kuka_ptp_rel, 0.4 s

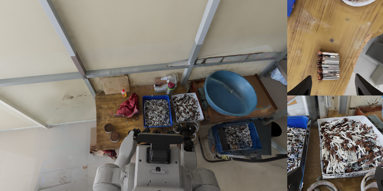R joints 31 -3 -4 126 -3 -25 -1, 443 -259 167, 93 -4 -36, -4 -100 2, 89. L joints -18 9 -15 -121 -75 50 89, 339 95 59, 12 -23 -97, -86 -52 1, 55. Camera -17 54 1432, 49 2 -87, 5 -100 0

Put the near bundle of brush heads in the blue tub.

L: PTP_REL {A1 -0.09, A2 -1.08, A3 0.55, A4 2.21, A5 1.31, A6 -0.74, A7 -2.44}
L: GRIP(56.8)
